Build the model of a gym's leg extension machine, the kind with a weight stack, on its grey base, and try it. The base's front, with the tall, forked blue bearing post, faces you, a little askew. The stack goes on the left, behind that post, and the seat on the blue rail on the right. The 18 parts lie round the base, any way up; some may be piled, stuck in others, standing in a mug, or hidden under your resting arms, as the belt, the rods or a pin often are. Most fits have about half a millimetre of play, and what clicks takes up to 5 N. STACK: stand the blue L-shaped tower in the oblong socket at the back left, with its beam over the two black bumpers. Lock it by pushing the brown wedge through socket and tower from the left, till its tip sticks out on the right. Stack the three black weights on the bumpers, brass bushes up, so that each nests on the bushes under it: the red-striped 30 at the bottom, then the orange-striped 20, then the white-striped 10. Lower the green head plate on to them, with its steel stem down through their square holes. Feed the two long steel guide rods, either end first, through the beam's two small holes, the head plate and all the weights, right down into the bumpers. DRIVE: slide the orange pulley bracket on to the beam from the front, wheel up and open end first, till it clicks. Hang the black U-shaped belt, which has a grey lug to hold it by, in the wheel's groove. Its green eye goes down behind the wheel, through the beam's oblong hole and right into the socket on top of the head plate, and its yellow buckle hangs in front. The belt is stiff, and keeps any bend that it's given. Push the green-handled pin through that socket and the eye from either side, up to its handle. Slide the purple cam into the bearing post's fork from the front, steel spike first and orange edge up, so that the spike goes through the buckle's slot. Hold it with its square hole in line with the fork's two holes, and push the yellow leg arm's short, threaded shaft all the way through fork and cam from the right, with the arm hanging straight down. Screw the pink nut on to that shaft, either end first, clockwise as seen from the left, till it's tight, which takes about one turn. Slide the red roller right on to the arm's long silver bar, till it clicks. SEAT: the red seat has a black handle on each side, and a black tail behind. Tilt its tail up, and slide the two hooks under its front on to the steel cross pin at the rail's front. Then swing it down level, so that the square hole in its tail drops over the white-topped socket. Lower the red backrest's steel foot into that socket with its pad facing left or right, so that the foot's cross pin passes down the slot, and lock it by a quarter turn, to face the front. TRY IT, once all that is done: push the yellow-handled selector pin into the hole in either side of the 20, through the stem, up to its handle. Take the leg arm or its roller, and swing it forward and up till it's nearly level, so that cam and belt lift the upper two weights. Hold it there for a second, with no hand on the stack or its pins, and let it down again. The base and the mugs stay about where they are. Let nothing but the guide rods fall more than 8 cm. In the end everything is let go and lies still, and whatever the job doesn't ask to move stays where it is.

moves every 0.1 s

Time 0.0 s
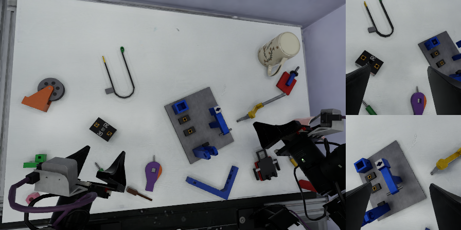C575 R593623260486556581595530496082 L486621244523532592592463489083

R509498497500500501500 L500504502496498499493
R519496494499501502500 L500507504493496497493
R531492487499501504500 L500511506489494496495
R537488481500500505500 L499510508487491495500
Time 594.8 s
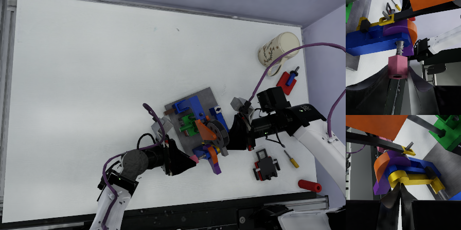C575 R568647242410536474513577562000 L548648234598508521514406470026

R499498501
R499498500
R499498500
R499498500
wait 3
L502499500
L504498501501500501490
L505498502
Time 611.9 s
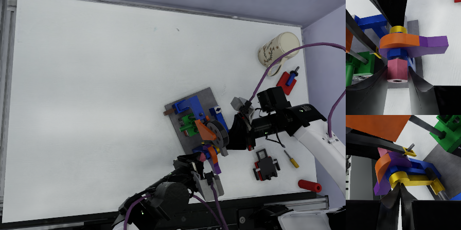C575 R567647243410535475512577562000 L555647236587526543538521410026

L497500499528498510500
L497500499527499510500
L497500499527499510500
L498500498527499510500
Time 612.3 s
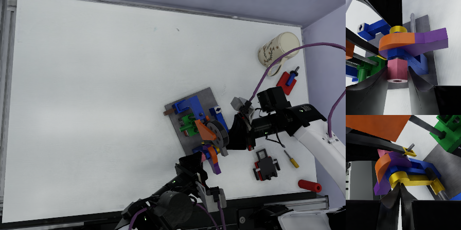C575 R567647243410535475512577562000 L555647236583524550533550420026

L498500497527500509500
L498500497527499509500
L498500497526500509500
L498500497526500509500
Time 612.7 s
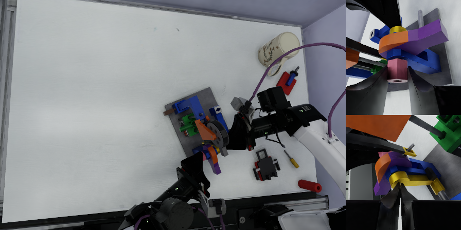C575 R567647243410535475512577562000 L555647236581519555526572436026

L498500497526500509500
L498500497525500509500
L498499497524500508500
L498499497519500507500
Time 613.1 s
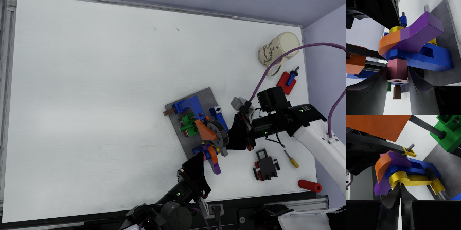C575 R567647243410535475512577562000 L555647236580514558518587455026

L498499497515500505500
L498499497509500502500
L498499497506500500500
L498499497503500499500
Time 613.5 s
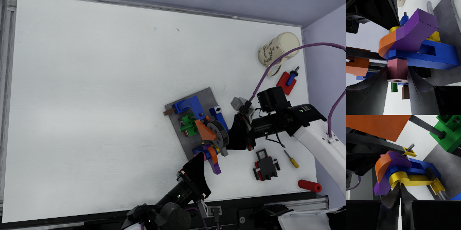C575 R567647243410535475512577562000 L555648236580513559513592463026

L498499497
L498499497
L498499497
L498499497
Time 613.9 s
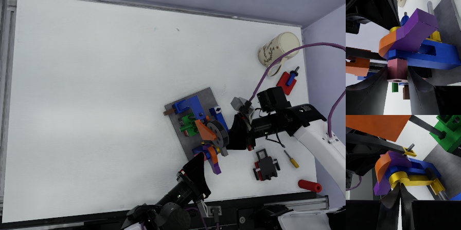C575 R567647243410535475512577562000 L555647236580512559513593464026

L498500497
L499500497
L499499498
L498500498
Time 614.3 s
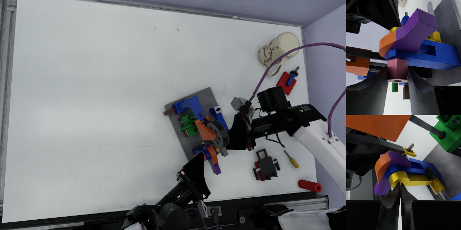C575 R567647243410535475512577562000 L555647236580511560513593465026

L498500499
L498500499
L498500499
L498500499
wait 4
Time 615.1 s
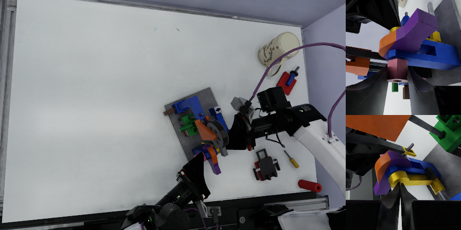C575 R567647243410535475512577562000 L555647236580511560514593465026

L498500499499499499530
L498500499499499499530
L501499499499500499523
L505495498499502498500
